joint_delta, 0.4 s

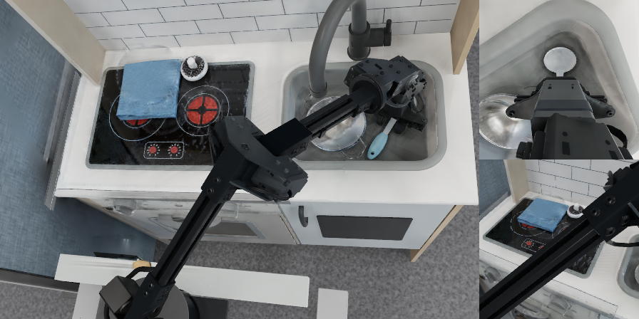R joints -41 57 -28 2 61 -15, 343 -298 15, 0 1 -100, -47 -88 -1, 21. Camera 12 -250 757, 32 24 -92, 12 -97 -21

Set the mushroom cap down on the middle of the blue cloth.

R497435540499525498501
